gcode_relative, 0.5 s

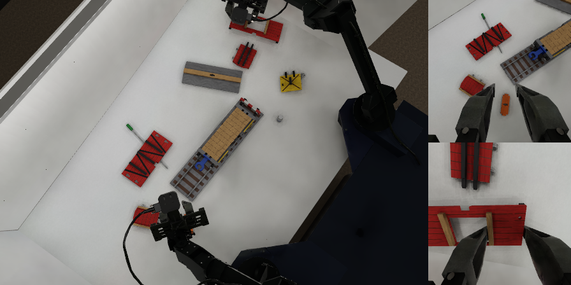R 533 -378 36, 1 18 -98, 94 34 7, 57. L 298 273 161, 47 -33 -82, -58 -81 0, 36. Camera 177 251 1280, 13 -17 -98, -80 -60 0

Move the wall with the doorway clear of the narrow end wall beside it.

T1 G91 G1 X-0.3 Y0.0 Z-8.0 A0.0 B0.0 C0.0 S14.9
T2 G91 G1 X0.0 Y0.0 Z0.0 A0.0 B0.0 C0.0 S35.7
